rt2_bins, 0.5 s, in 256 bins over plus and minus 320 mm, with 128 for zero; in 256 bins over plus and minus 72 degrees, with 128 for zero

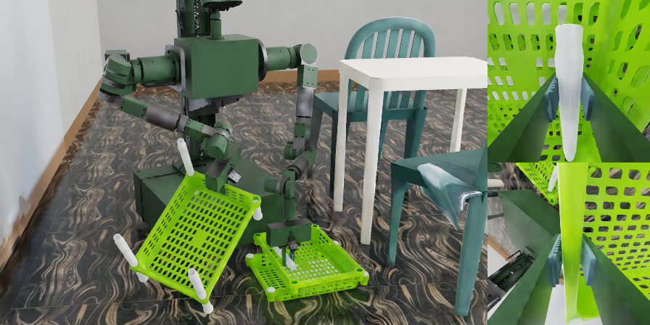R 377 -158 400, -46 23 -86, 46 -76 -45, 19. L 423 69 90, -1 0 -100, -16 -99 0, 22. Camera 1907 -905 1111, -83 44 -34, 47 88 0

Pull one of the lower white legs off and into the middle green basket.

0 128 128 128 128 128 128 255 128 128 128 128 128 128 129
